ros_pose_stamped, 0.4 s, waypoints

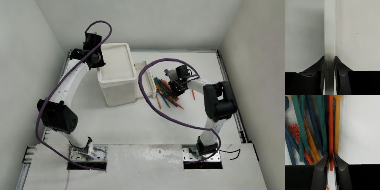R 366 -195 23, 35 23 -91, 54 -84 0, 7. L 415 254 262, 69 18 -70, 25 -97 0, 15. Camera -175 12 950, 50 0 -87, 1 -100 0
right_pose: {position: {x: 0.3657, y: -0.1953, z: 0.0225}, orientation: {x: -0.938, y: -0.274, z: -0.203, w: 0.061}}
right_gripper: {position: 0.0068}
left_pose: {position: {x: 0.4146, y: 0.2541, z: 0.2622}, orientation: {x: -0.916, y: -0.114, z: -0.381, w: 0.049}}
left_gripper: {position: 0.0153}

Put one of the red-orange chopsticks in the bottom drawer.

right_pose: {position: {x: 0.3655, y: -0.1960, z: 0.0981}, orientation: {x: -0.938, y: -0.275, z: -0.201, w: 0.061}}
right_gripper: {position: 0.0000}
left_pose: {position: {x: 0.4158, y: 0.2550, z: 0.2554}, orientation: {x: -0.919, y: -0.118, z: -0.372, w: 0.051}}
left_gripper: {position: 0.0000}
